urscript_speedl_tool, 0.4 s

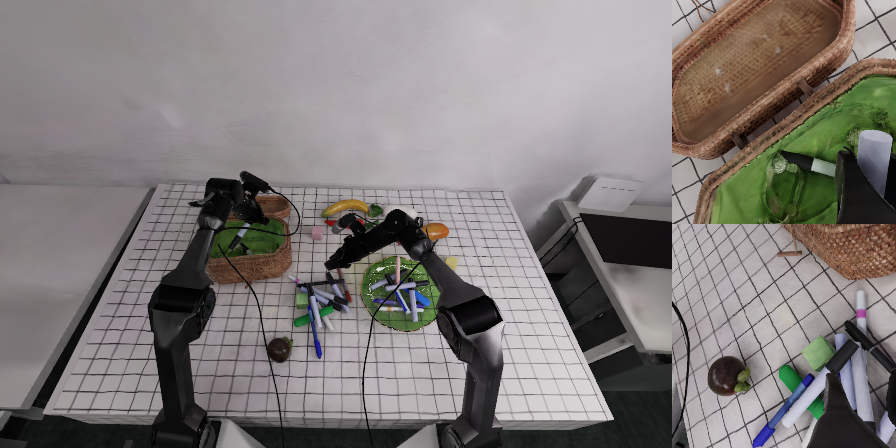R 13 716 447, -71 71 -4, 41 46 79, 29. L -221 707 593, 6 90 42, 87 16 -47, 15. Camera 894, 2 78 63, 100 -3 0

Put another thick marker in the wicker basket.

speedl(in_tool([-0.079, 0.039, -0.065, -0.35, -0.34, -0.53]), a=5) # right
rq_move(179) # right
speedl(in_tool([-0.057, 0.017, 0.125, 0.15, -0.12, 0.16]), a=5) # left
rq_move(255) # left
